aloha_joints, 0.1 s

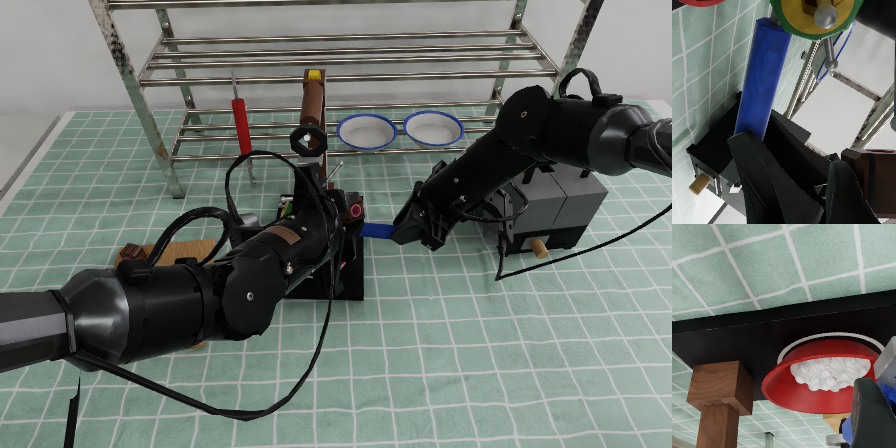R joints 19 111 -81 35 51 106, 387 -70 107, 15 52 -84, -96 27 0, 20. L joints -46 91 -47 -38 -24 -85, 353 5 179, 78 -49 -38, 51 16 84, 27. Camera 0 29 528, 69 -2 -72, -3 -100 -1
[-0.807, 1.588, -0.828, -0.655, -0.415, -1.489, 0.27, 0.331, 1.941, -1.420, 0.604, 0.887, 1.848, 0.20]

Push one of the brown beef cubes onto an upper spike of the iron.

[-0.804, 1.592, -0.837, -0.645, -0.439, -1.496, 0.21, 0.331, 1.941, -1.420, 0.604, 0.887, 1.848, 0.00]
